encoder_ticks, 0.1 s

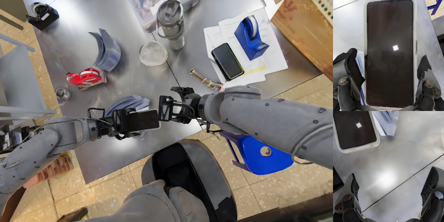R joints -58 14 21 -127 -40 -12 -4, 290 -259 167, 46 61 -65, 84 -53 10, 104. L joints 20 -64 1 -96 42 -33 -28, 301 -90 138, -15 -67 -72, -95 29 -7, 87. Camera 197 -310 682, 16 16 -97, -43 -88 -21
1393,2204,2282,597,1592,1913,1998,104,2276,1324,2059,959,2524,1670,1725,87

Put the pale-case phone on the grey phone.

1404,2178,2315,575,1571,1869,2035,105,2276,1292,2042,980,2509,1673,1706,62
